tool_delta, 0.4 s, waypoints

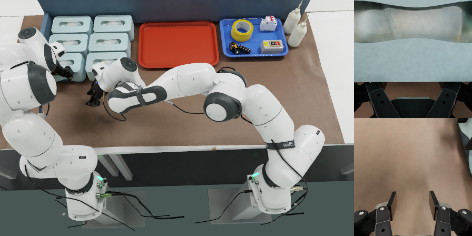R -410 1127 638, -67 74 -2, -3 0 100, 52. L -562 1145 751, 0 100 4, 100 -1 3, 80. Camera 1175, 0 90 43, 100 0 0

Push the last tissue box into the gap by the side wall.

R498490474500490500517 L500493472501502499501
